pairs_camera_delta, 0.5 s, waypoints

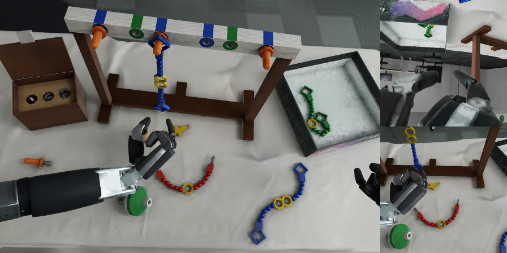R 360 88 604, -23 -51 83, -96 26 -10, 22, tips 9 19 126, 9 72 143, -2 35 87, -18 32 83, -36 29 82. L -75 -12 697, 8 -92 39, 99 10 3, 36, tips -7 6 126, -5 72 144, 4 34 85, 21 31 80, 37 31 78. Camera 757, 7 -40 -91

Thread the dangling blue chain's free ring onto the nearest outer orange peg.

R: position x=+0 y=+0 z=+0 rotation rx=+0.0 ry=+0.0 rz=-0.1 grip=+6 thumb thumb_x=+0 thumb_y=+0 thumb_z=+0 little little_x=+0 little_y=+0 little_z=+0 | L: position x=+1 y=-3 z=+7 rotation rx=-0.7 ry=+0.7 rz=-0.5 grip=-3 thumb thumb_x=+0 thumb_y=+0 thumb_z=+0 middle middle_x=+0 middle_y=+0 middle_z=+0 little little_x=+0 little_y=+0 little_z=+0
